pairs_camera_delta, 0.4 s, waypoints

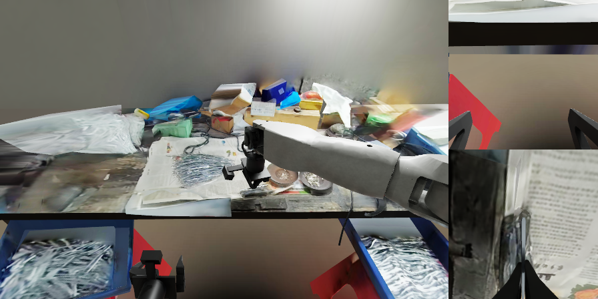R 100 125 761, 2 78 63, -24 -61 76, 3. L -168 312 624, 2 -28 96, 100 0 -2, 89. Base. Camera 605, -2 -78 -63

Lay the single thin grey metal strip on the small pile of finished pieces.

R: position x=-2 y=+0 z=-2 rotation rx=-0.3 ry=+0.3 rz=+0.5 grip=-3 | base forward=+0 left=+0 turn_left=+0.0
